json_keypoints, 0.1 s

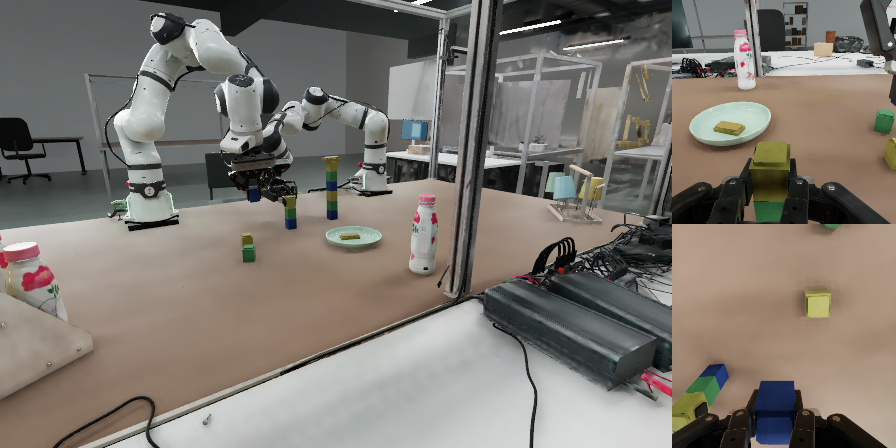R 379 -257 150, -27 13 -95, -17 -98 -8, 32. L 322 -109 97, 95 -1 -30, -1 -100 0, 32. Camera 1441 -610 386, -81 51 -29, 53 85 0
{"right": {"points": [411.3, -272.7, 264.2, 383.3, -231.7, 151.9, 374.4, -282.7, 147.6]}, "left": {"points": [207.1, -108.5, 133.1, 321.5, -135.2, 97.3, 321.9, -83.2, 97.5]}}

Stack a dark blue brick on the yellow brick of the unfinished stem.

{"right": {"points": [401.0, -225.5, 285.0, 369.5, -202.9, 171.0, 366.6, -222.9, 169.6]}, "left": {"points": [207.1, -108.4, 129.1, 321.6, -119.3, 93.3, 321.8, -99.1, 93.4]}}
